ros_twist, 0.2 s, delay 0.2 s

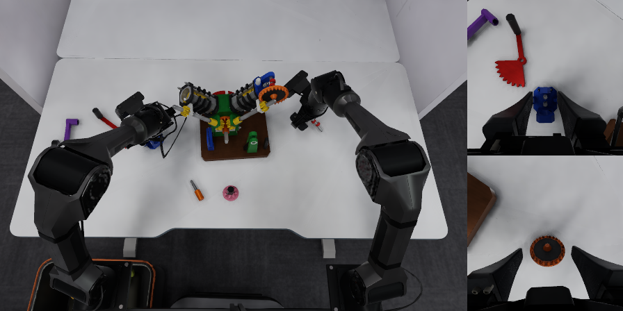R 474 -234 55, 25 -8 -97, 65 -73 22, 93. L 411 245 48, 32 33 -89, 70 -71 -1, 45. Camera -1 3 849, 39 -1 -92, 1 -100 2

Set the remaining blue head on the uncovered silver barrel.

right_twist: {linear: {x: 0.008, y: 0.000, z: -0.026}, angular: {x: 0.00, y: 0.00, z: 0.00}}
right_gripper: {position: 0.094}
left_twist: {linear: {x: 0.008, y: 0.010, z: -0.024}, angular: {x: 0.00, y: 0.00, z: 0.00}}
left_gripper: {position: 0.044}
